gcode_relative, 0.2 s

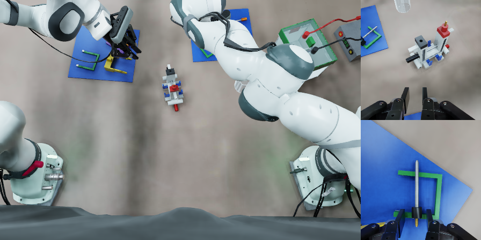R 531 -107 31, -14 -13 -98, -63 77 -1, 37. L 379 161 166, -19 -53 -83, -95 31 2, 24. Camera -172 1 1146, 29 0 -96, 1 -100 1

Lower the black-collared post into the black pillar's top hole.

T1 G91 G1 X0.0 Y0.0 Z0.0 A0.0 B0.0 C0.0 S37.1
T2 G91 G1 X0.0 Y0.0 Z0.0 A0.0 B0.0 C0.0 S24.0
